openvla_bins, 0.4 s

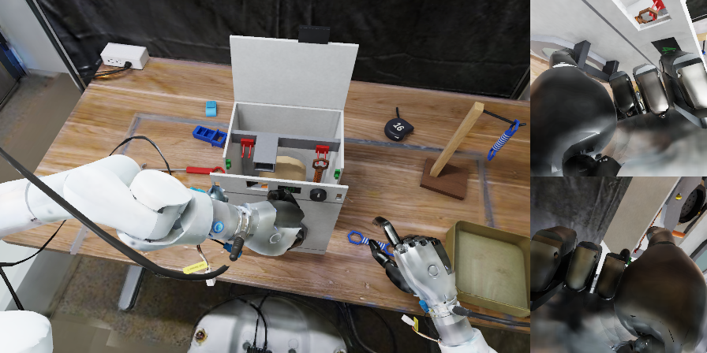R 220 113 744, -52 -42 74, -6 89 46, 37, tips 2 -134 244, 3 -180 244, 13 -140 144, 30 -147 140, 45 -146 123. L 17 81 705, 9 -19 98, 99 10 -7, 56, tips -45 127 241, -47 195 241, -17 145 148, 0 152 138, 18 158 127. Camera 887, 0 -54 -84

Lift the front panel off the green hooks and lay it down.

128 128 128 128 128 128 105 128 128 128 128 128 128 128 128 128 128 128 128 128 128 128 128 128 128 128 128 128 108 128 128 128 128 128 128 128 128 128 128 128 128 128 128 128
